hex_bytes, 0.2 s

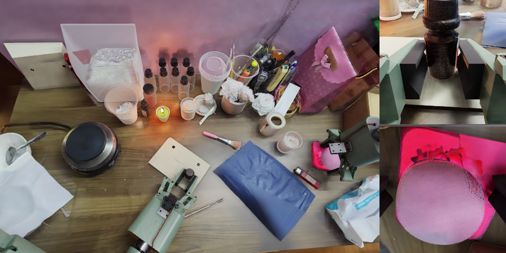R 457 614 181, 0 100 0, 2 0 100, 75. L 26 598 119, 51 26 82, 85 0 -53, 24. Camera 626, 5 91 42, 100 -5 0

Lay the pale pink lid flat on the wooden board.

7C47F480D800800800000800800800800800800CE0
